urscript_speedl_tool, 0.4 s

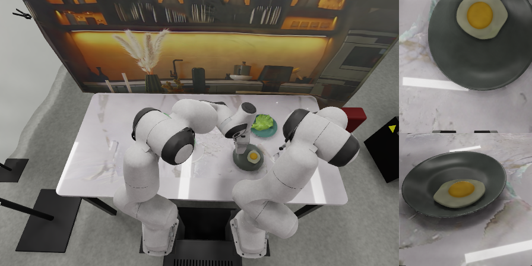R 433 1115 544, -69 72 10, 23 9 97, 78. L 170 1019 584, -9 100 -1, 3 0 -100, 12. Camera 1183, -2 85 53, 100 2 0

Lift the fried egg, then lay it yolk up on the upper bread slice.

speedl(in_tool([-0.009, 0.006, 0.002, 0.08, 0.11, -0.21]), a=5) # right
rq_move(0) # right
speedl(in_tool([0.088, 0.030, -0.002, 0.02, -0.01, 0.19]), a=5) # left
rq_move(218) # left
